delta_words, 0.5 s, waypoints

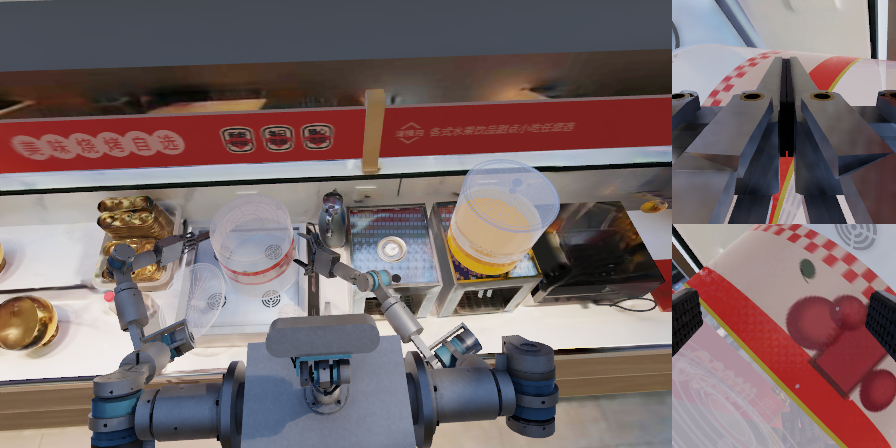R -142 1282 779, -64 44 63, -16 72 -68, 92. L -471 1275 823, 51 52 68, 34 -85 39, 0. Camera 1613, 0 82 57, 100 0 0

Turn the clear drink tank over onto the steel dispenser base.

R left 7 down 5 near 9 tipnear 2 cw 1 tipleft 2 open 2 L right 4 down 5 away 12 tipaway 0
